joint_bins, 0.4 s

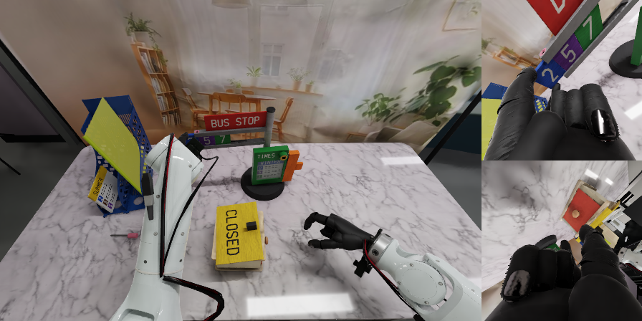R joints -118 -37 85 -103 -12 -25 5, 339 -207 125, -3 97 -24, -98 2 17, 38, tips 12 -113 201, 16 -163 199, -3 -121 122, 12 -123 89, 27 -118 103. L joints 72 -103 -82 -101 -54 34 78, 583 148 258, 100 5 3, 3 1 -100, 46, tips -23 105 221, -25 162 203, -22 118 121, -8 119 114, 8 117 107. Camera 90 -12 704, 68 0 -73, 0 -100 0

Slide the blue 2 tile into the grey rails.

128 128 128 128 128 128 128 112 128 128 128 128 128 128 128 128 128 128 128 128 128 128 128 127 125 131 131 131 125 129 0 128 128 128 128 128 128 128 128 128 128 128 128 128 128 128
